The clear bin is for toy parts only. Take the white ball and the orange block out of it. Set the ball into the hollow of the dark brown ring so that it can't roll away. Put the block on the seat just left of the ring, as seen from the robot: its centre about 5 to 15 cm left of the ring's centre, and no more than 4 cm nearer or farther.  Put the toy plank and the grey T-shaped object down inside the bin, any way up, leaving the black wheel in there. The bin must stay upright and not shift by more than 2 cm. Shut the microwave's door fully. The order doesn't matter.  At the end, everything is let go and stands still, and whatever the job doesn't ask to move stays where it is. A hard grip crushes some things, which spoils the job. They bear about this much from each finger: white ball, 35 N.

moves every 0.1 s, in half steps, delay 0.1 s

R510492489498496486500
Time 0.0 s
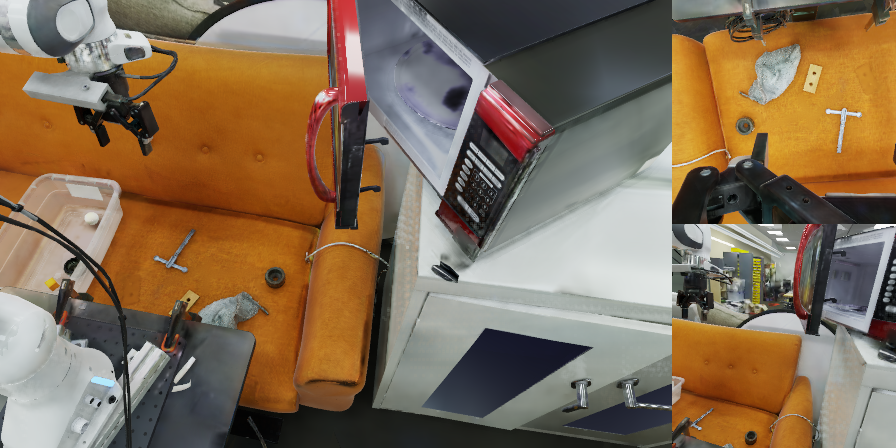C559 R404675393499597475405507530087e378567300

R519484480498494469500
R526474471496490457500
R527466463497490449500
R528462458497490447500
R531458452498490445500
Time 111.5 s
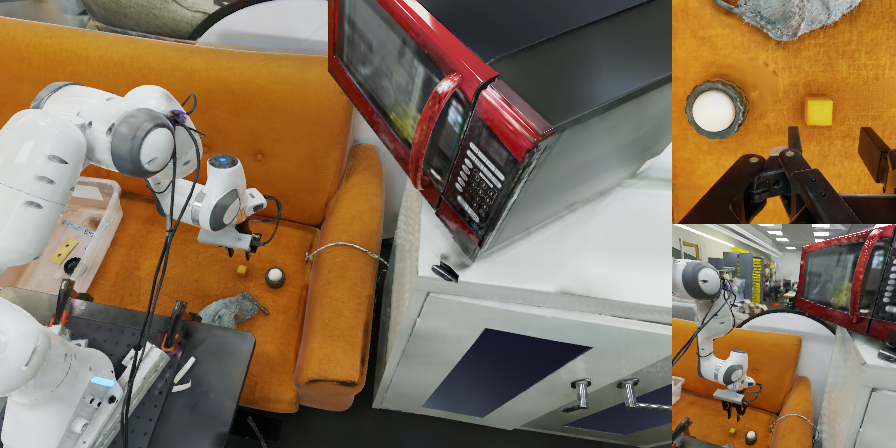C559 R434800406497598482402500521046e413635372

R491442477493498503500
R493468481493498503500
R494484483495498503500
R496488487
R497488492
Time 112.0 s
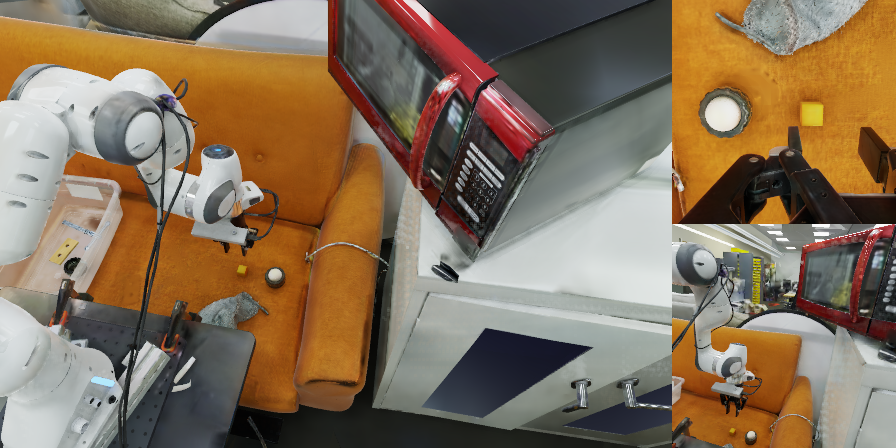C559 R433792403496598481402500521046e412626370

R499486496
R500488498
R500490500
R500496500
hold
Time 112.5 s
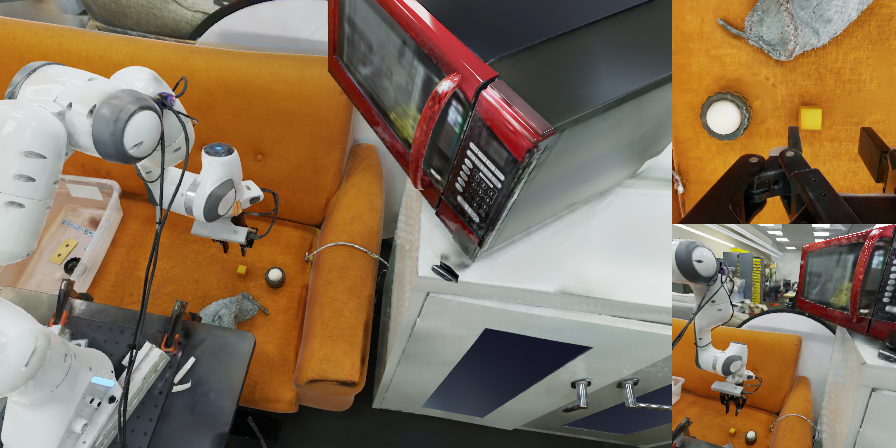C559 R433790403495598480402499520046e413624370

hold
R498504500
hold
hold
hold
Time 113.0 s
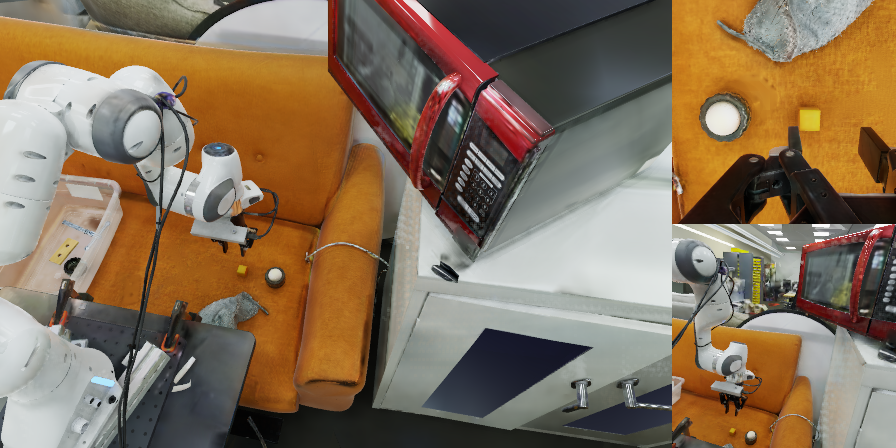C559 R432790402495598479402499520046e413624369

hold
hold
hold
hold
hold
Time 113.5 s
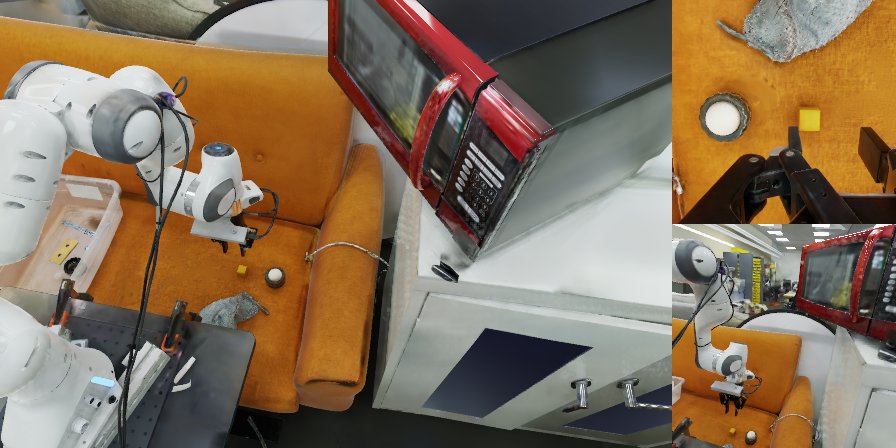C559 R432790402495598479402499520046e413624369

hold
hold
hold
hold
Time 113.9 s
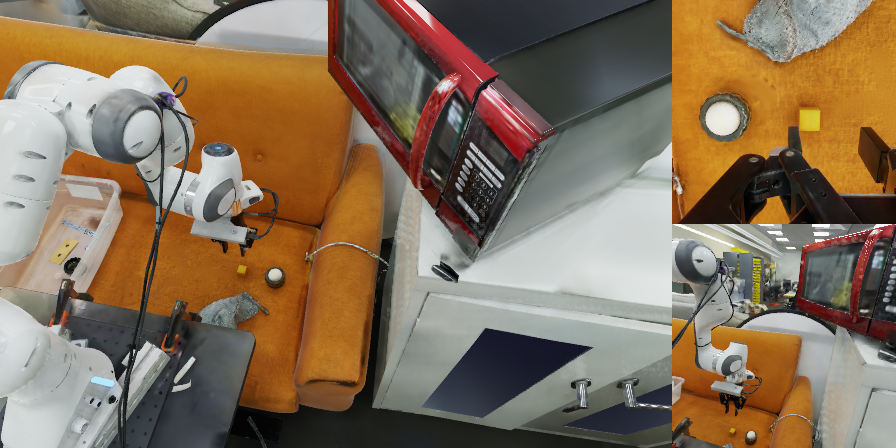C559 R432790402495598479402499520046e413624369

hold
hold
hold
R502502502
done
